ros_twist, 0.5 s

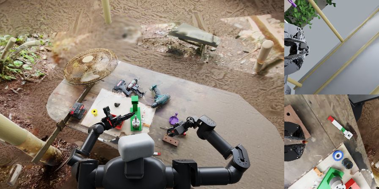R 335 -242 128, -1 51 -86, 81 50 29, 7. L 436 26 250, 9 -84 54, -69 33 64, 25. Camera -123 -17 1357, 55 -2 -83, 0 -100 2

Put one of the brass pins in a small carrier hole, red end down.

right_twist: {linear: {x: 0.052, y: 0.122, z: 0.078}, angular: {x: 0.69, y: -0.14, z: -0.17}}
right_gripper: {position: 0.000}
left_twist: {linear: {x: 0.000, y: 0.000, z: 0.000}, angular: {x: 0.00, y: 0.00, z: 0.00}}
left_gripper: {position: 0.025}
